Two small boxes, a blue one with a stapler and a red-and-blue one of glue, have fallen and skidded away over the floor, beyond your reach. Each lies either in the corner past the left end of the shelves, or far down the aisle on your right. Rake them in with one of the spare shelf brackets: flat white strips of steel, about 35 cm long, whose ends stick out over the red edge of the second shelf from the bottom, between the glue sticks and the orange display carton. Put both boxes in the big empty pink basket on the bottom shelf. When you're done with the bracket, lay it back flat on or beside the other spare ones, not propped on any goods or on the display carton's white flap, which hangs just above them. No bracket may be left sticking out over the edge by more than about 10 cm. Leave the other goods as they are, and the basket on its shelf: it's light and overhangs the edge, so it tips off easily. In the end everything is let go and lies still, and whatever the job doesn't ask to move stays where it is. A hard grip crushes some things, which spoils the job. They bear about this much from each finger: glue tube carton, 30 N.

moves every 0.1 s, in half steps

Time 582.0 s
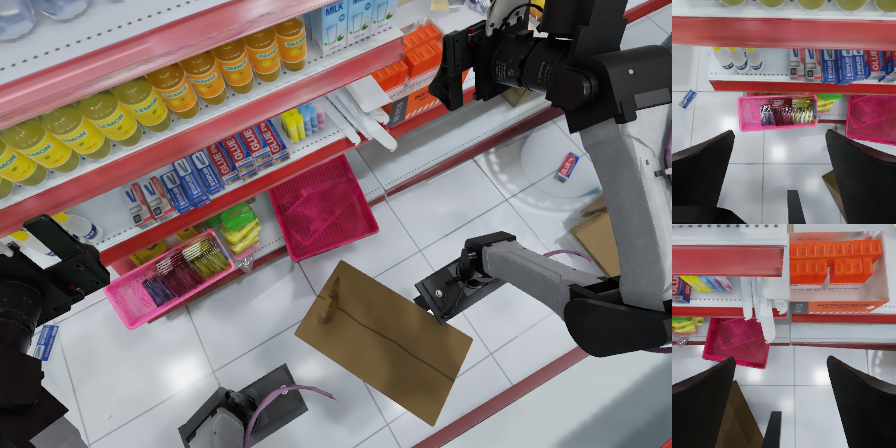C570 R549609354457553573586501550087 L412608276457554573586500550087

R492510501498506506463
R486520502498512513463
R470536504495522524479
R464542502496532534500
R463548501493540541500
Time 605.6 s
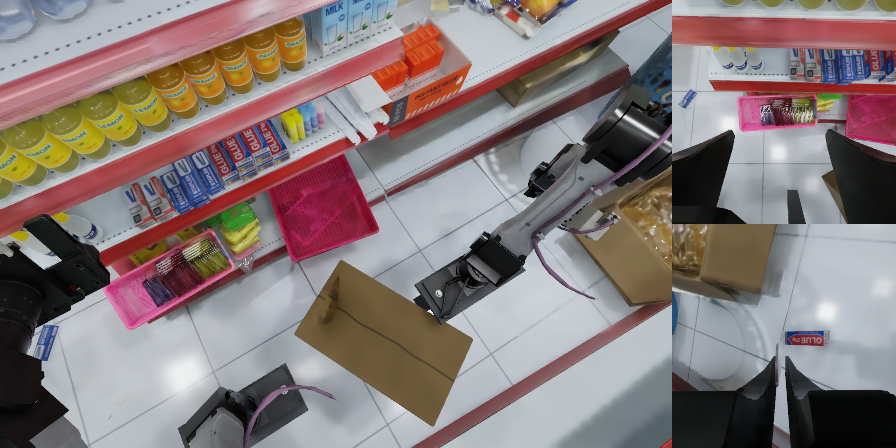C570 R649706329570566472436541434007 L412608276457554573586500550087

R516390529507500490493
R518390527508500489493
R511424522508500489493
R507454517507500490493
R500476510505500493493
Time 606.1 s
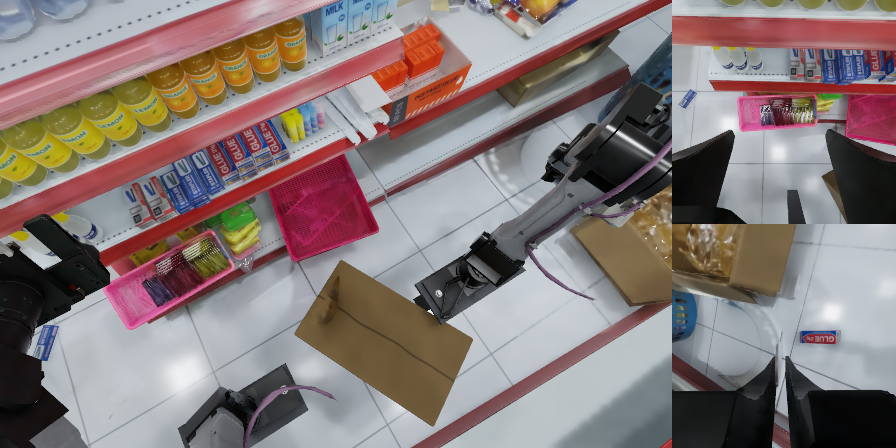C570 R652693332572565473437543435007 L412608276457554573586500550087

R499480509505500493493
R499480509505500493493
R499480509505500493493
R500482507503500495493
R499490502
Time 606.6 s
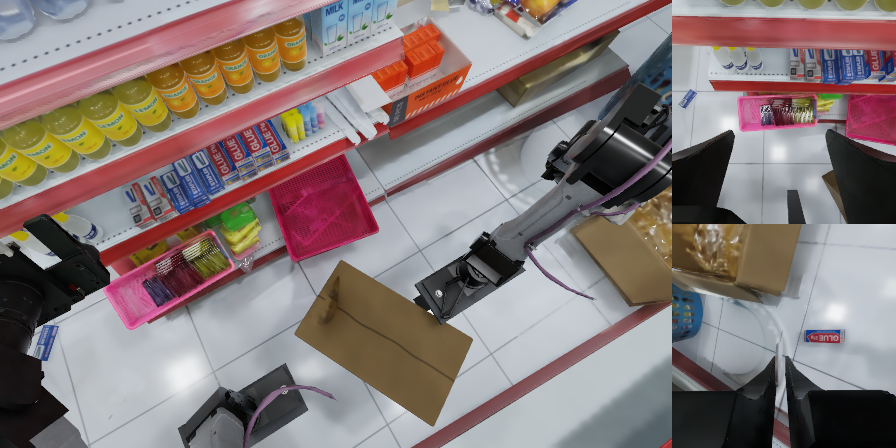C570 R652691333573564475438545436007 L412608276457554573586500550087

R498496499
hold
hold
hold
hold
R497502498
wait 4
R500504497
R498502499
R498502499
hold
hold
hold
R491492506505498496493
R482482512510496493493
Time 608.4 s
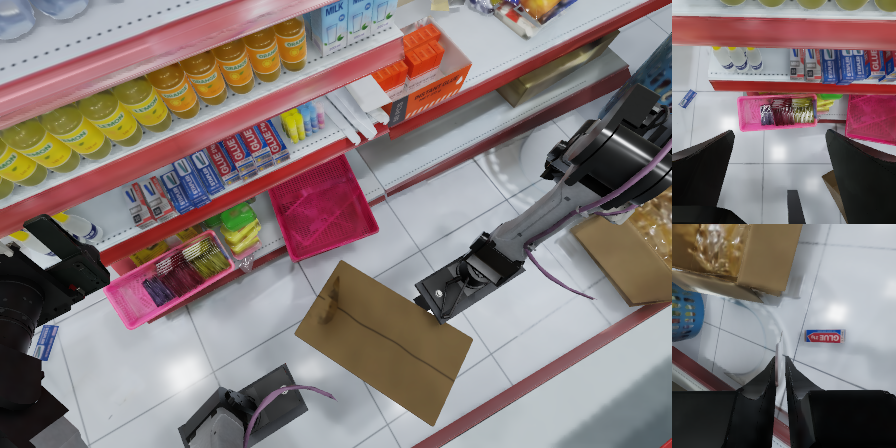C570 R651690333574563476439546435007 L412608276457554573586500550087

R468458529522494483493
R460440543532492479493
R451426549538492473493
R448422549542492471493
R445422547544492472493
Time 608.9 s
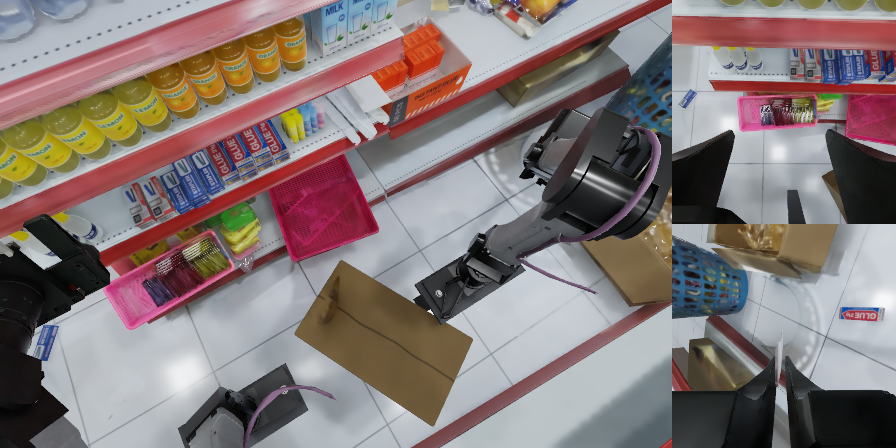C570 R640677342584554497454568442007 L412608276457554573586500550087

R446422545544494472493
R446422542545494475493
R445422540545494475493
R443420536546494476493
R441420534546492476493
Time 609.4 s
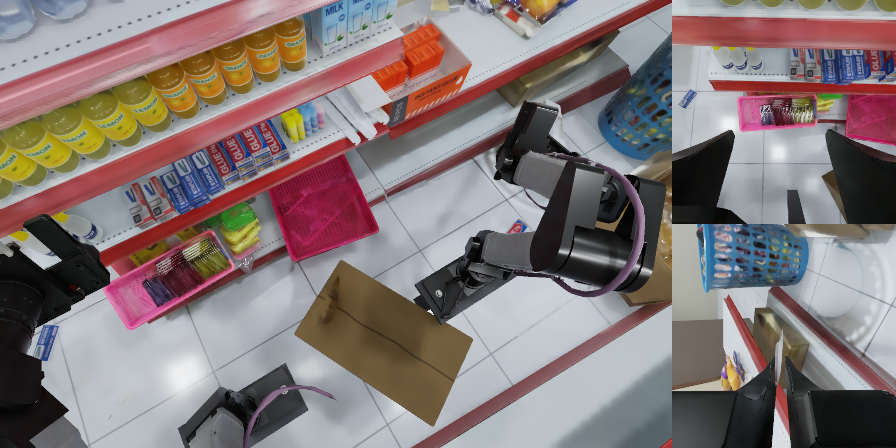C570 R626660353591536521473589463007 L412608276457554573586500550087

R438422532545492478493
R435424530543492481493
R434434524538492485493
R436440521536492487493
R436456518530490492493
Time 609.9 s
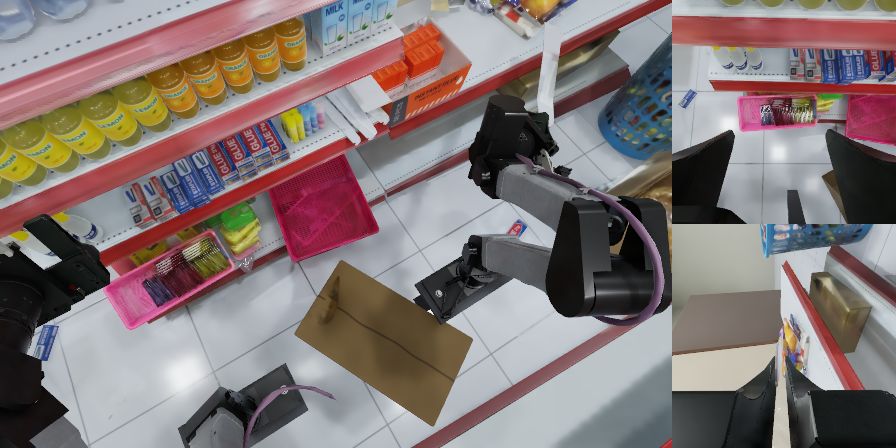C570 R610645361590517540486599490007 L412608276457554573586500550087

R434468517523486495493
R433474519520484497493
R429482521515480496493
R426492521510478497493
R425504523502476497493
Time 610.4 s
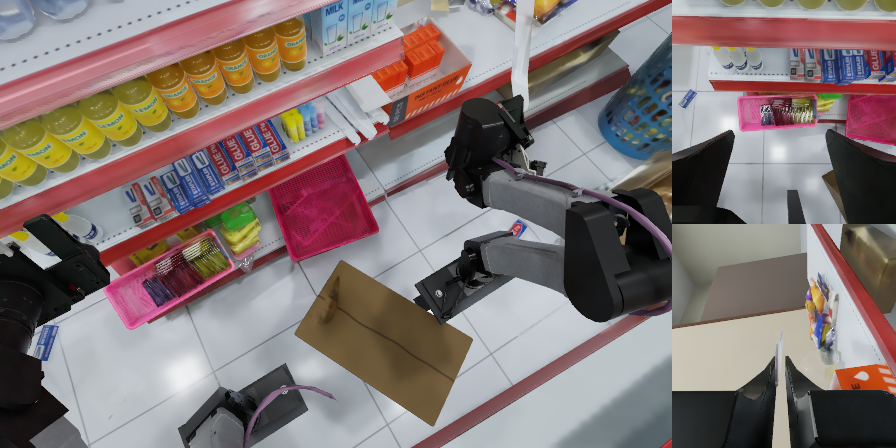C570 R594638366583508555487599506007 L412608276457554573586500550087

R422512523496474495493
R418514523496472495493
R418520523495472494493
R417524520493472493493
R415530516490472490493
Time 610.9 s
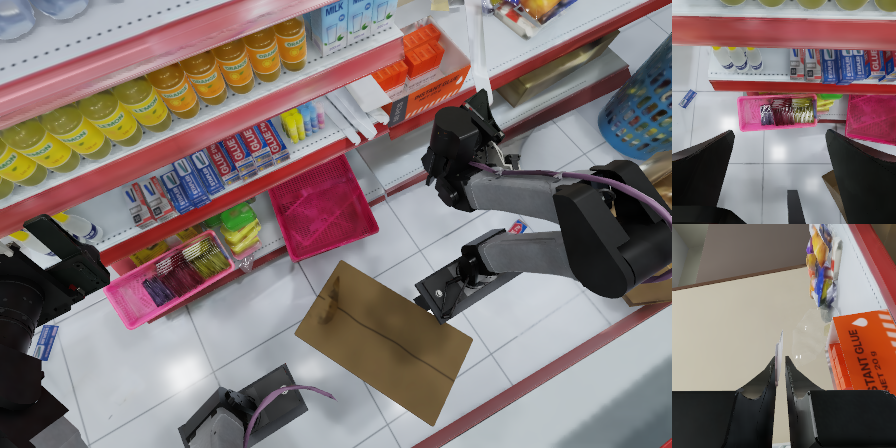C570 R576639370570505571486599507007 L412608276457554573586500550087

R416530514491472489493
R421536511489476488493
R431542508485478487493
R442540506485482487493
R452528505490484490493
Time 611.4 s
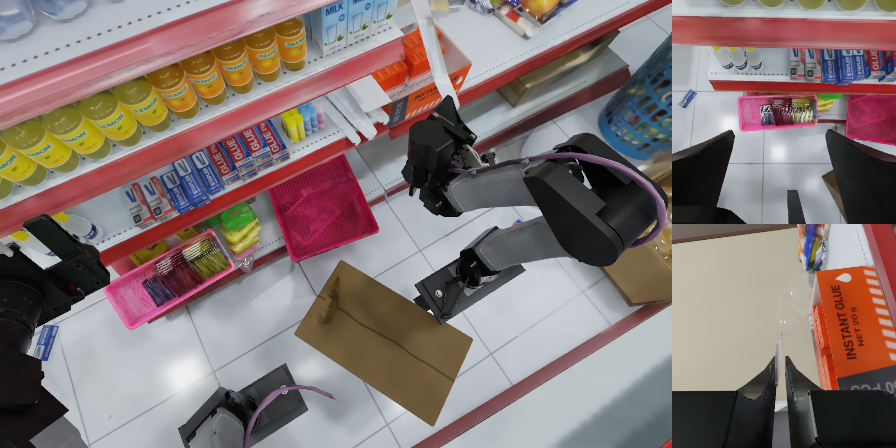C570 R563644371560506580489599501007 L412608276457554573586500550087

R458524507491486491493
R470516508495490494493
R473516508495492494493
R474516506495492494493
R474516506495492494493
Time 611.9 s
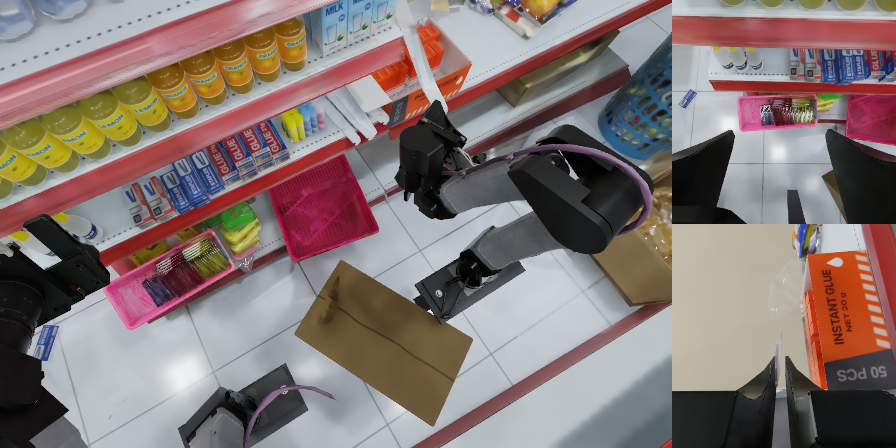C570 R557647370555506583492600498007 L412608276457554573586500550087

R475514507495492494493
R475514507495492494493
R475514507493492495493
R477512508495492497493
R481508509497494498493
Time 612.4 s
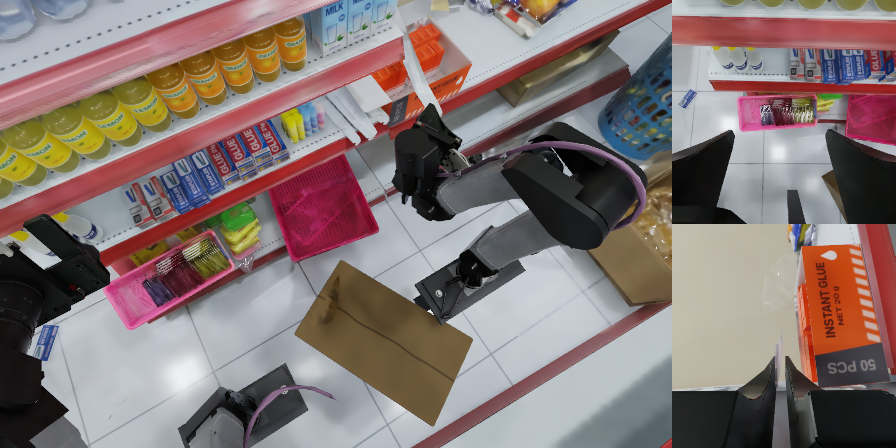C570 R555649370553507585495600495007 L412608276457554573586500550087

R483504510
R483502510
R483502510
R485502511
R486498510
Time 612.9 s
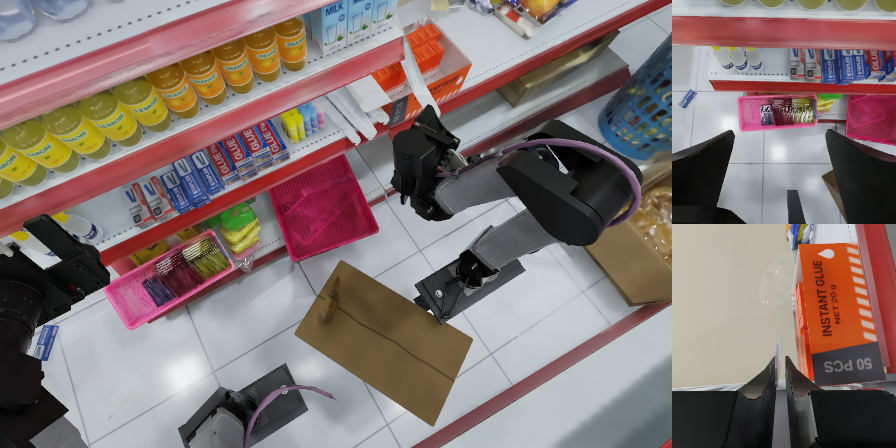C570 R554650370552507585496600494007 L412608276457554573586500550087

R487496508
R491498506
R493500503
R496500502
hold
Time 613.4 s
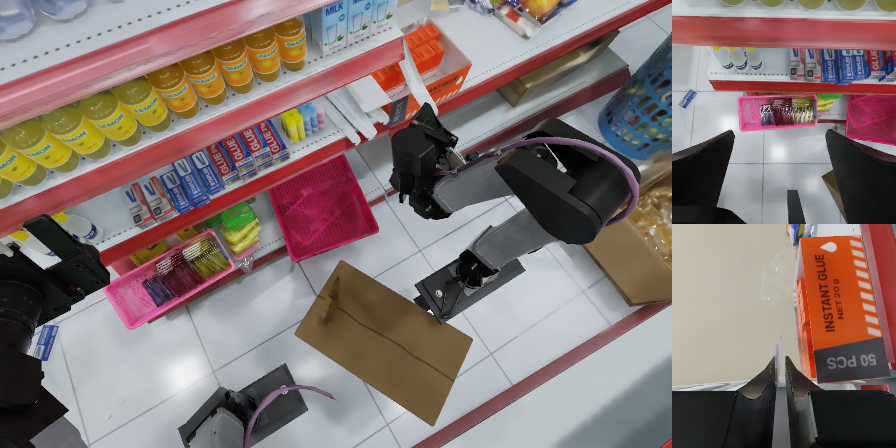C570 R553649371551507586495600494007 L412608276457554573586500550087

hold
hold
R486500495500496500493
R473500490500490500493
R448500480500482500493
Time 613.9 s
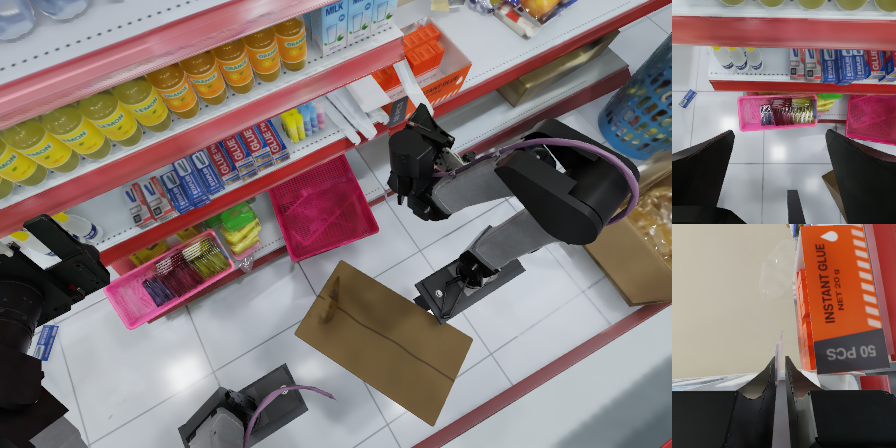C570 R550649371549507587495600494007 L412608276457554573586500550087

R434500473500476500493
R429500469500474500493
R431500466500474500493
R432500462500474500493
R433500460500474500493
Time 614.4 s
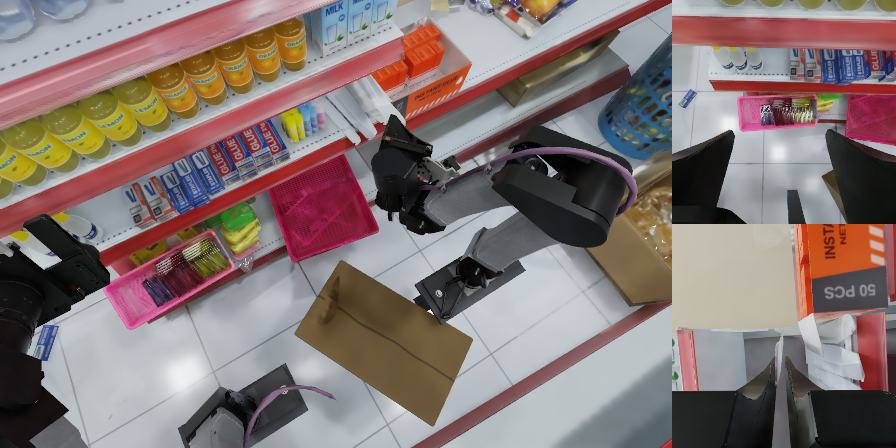C570 R533649363528507596497600493007 L412608276457554573586500550087

R447508467500480500493
R458514476502484501493
R475544487499492504493
R488570496498496503493
R498562499
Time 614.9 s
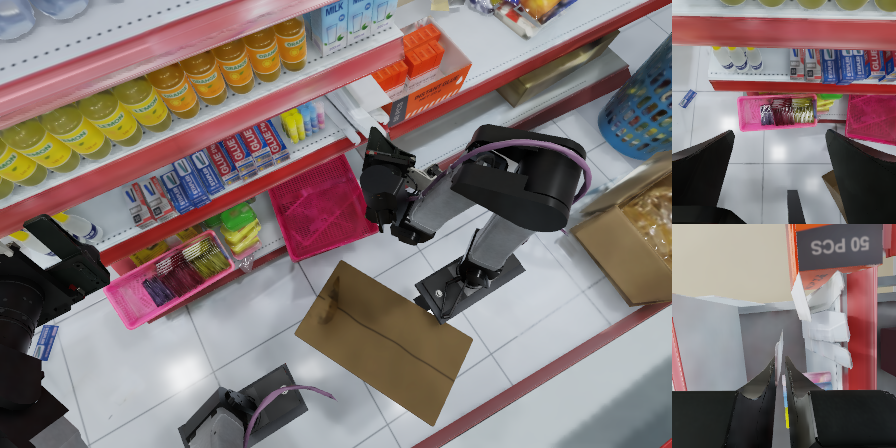C570 R524655360519507598494600494007 L412608276457554573586500550087

R506558499498500503493
R510548500500500507493
R513554502498502506493
R516548502
R516536502
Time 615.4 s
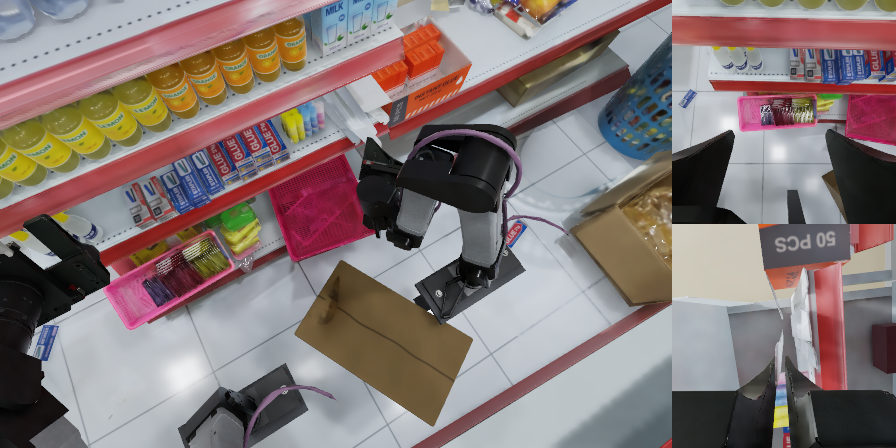C570 R523664360518507598491599494007 L412608276457554573586500550087

R518524505498502506493
R520520507497504505493
R523518509498504506493
R525520510497506505493
R526520511497506505493
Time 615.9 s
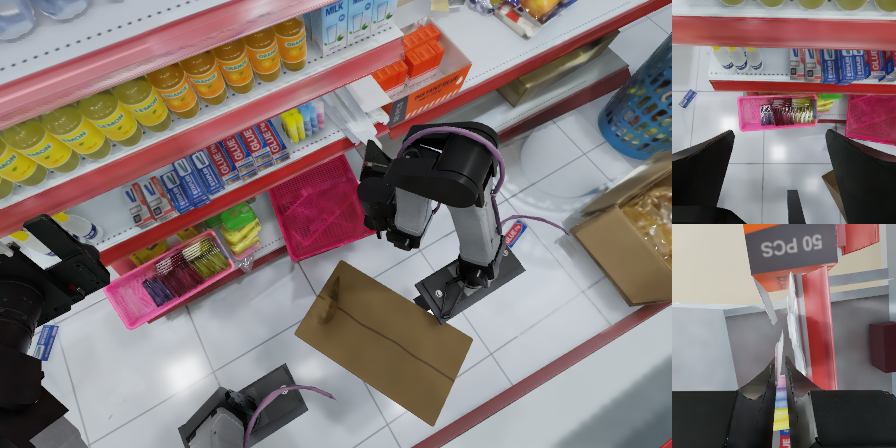C570 R524668361518509598489599493007 L412608276457554573586500550087

R525516510497506505493
R521514508498504503493
R518510505
R518508503
R518506503
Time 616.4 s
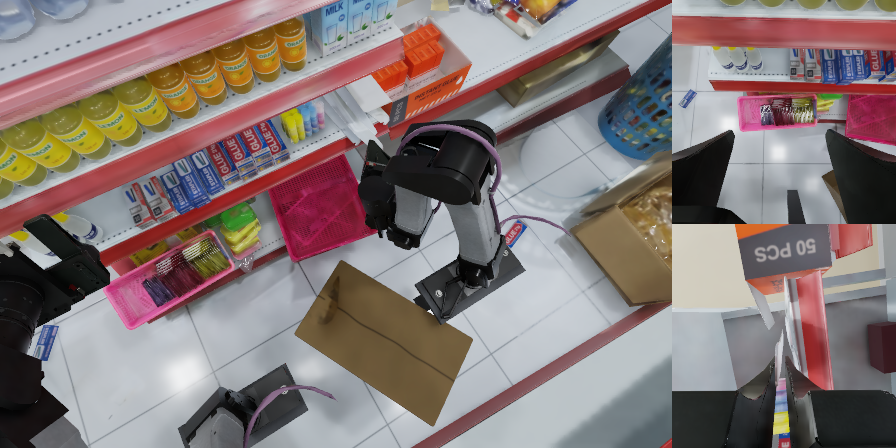C570 R525669362518510598488599492007 L412608276457554573586500550087

R518506503
R519506504
R516504502
R513504499
R510504497
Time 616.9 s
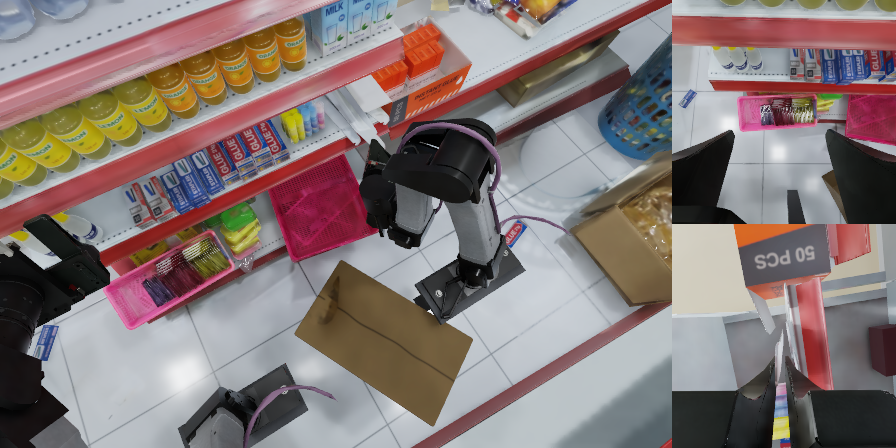C570 R526669362519510598487599492007 L412608276457554573586500550087

R507504497
R504502498
hold
hold
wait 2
R500500500500500500540
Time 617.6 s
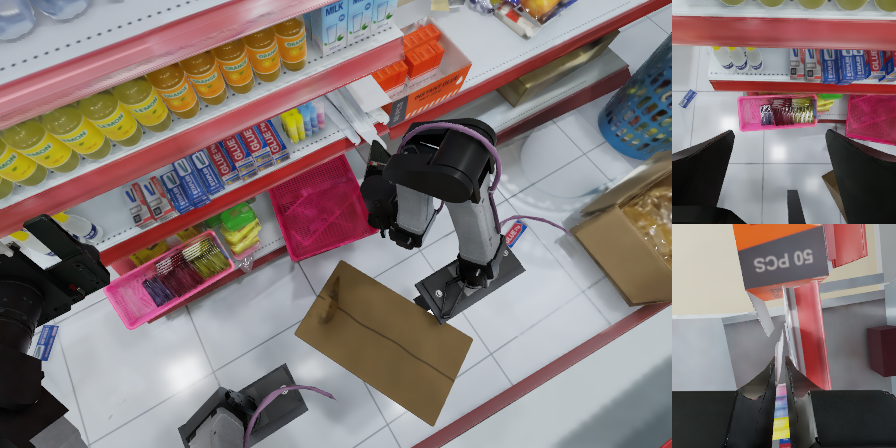C570 R527670362519510598487599492013 L412608276457554573586500550087

R500500500500500500540
R500500500500500500540
R500500500500500500524
R500500500500500500518
R500500500500500500507
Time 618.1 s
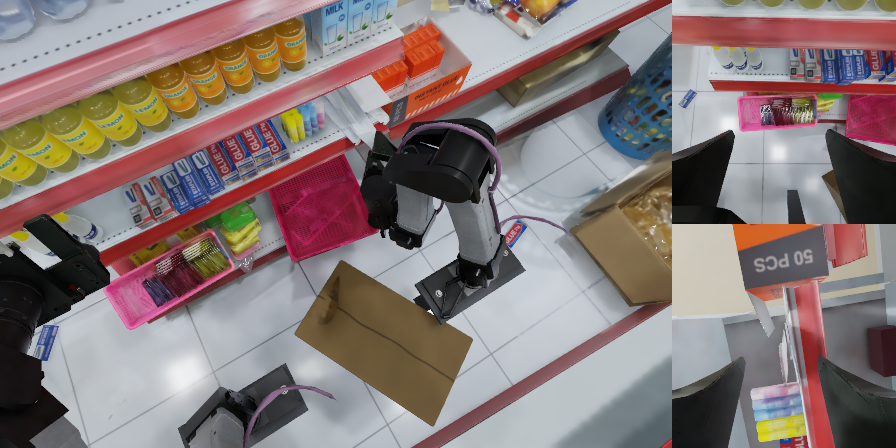C570 R527670362519510598487599492069 L412608276457554573586500550087

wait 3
R475492483501492498500
R451486465503482500500
R456486469503484500500
R452492461501480496500
R445502454498476489500
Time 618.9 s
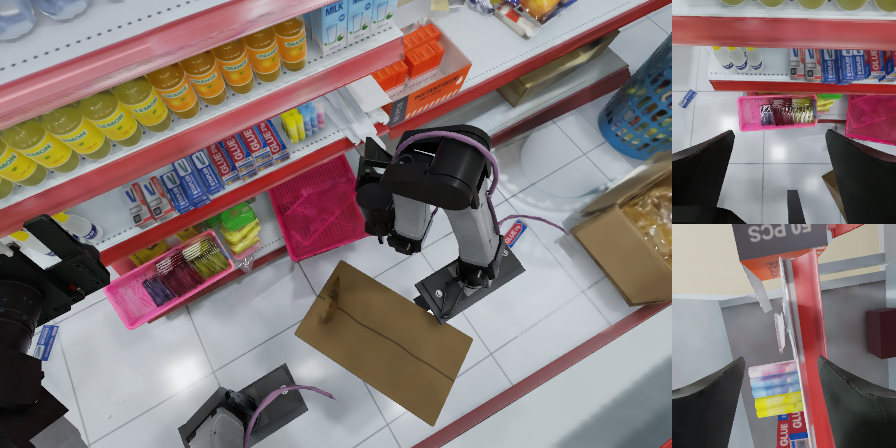C570 R520670357510510599487599491069 L412608276457554573586500550087

R440504450498474486500
R461532462491480474500
R478558475487486466500
R486550485488490472500
R497556493486492475500
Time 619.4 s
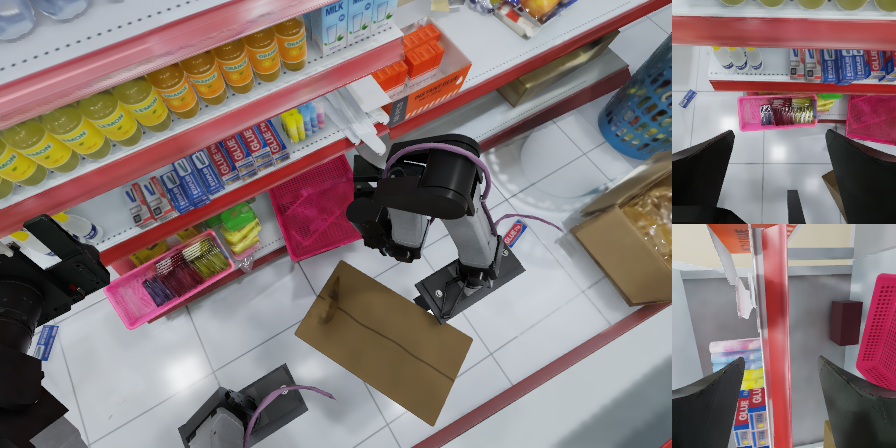C570 R517678352503517599507598483069 L412608276457554573586500550087

R504560501483494476500
R502548504485494482500
R512546511484496484500
R523554516481498482500
R521548512484498481500
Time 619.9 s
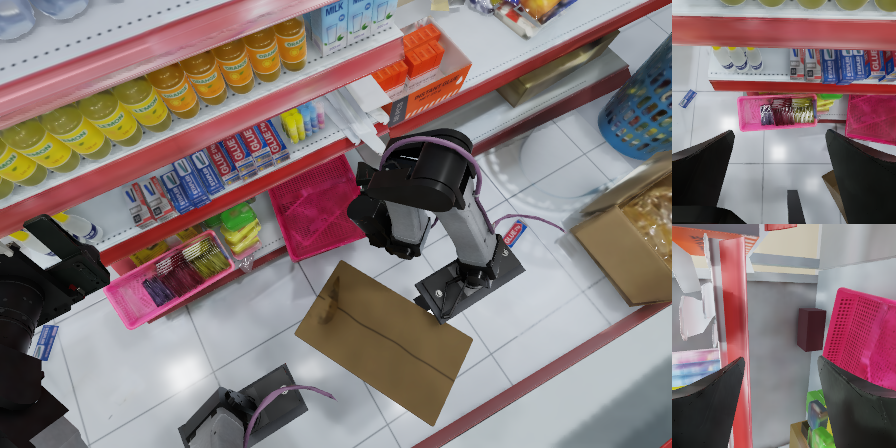C570 R522689353506527596520594472069 L412608276457554573586500550087

R526550511482498480500
R534554514477496477500
R529546511481498479500
R536548508479496478500
R543552508476496478500
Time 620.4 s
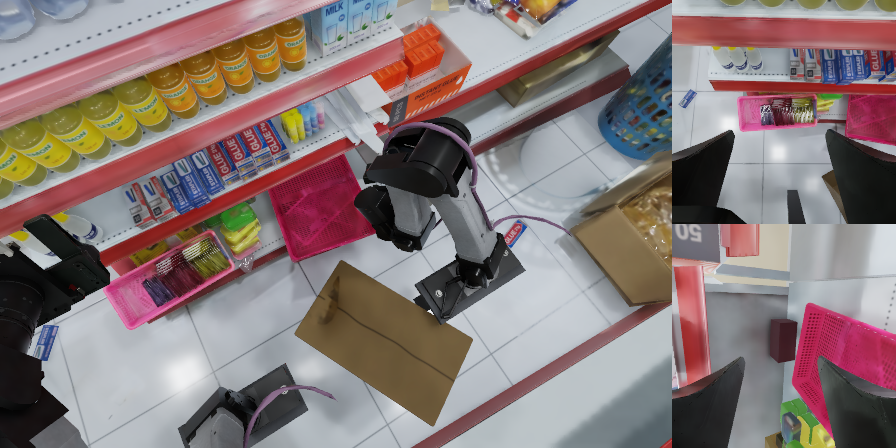C570 R529698356511538592529587461069 L412608276457554573586500550087

R558560512473496476500
R557558509473494476500
R559558507471492475500
R560556505468492475500
R564554503470492476500
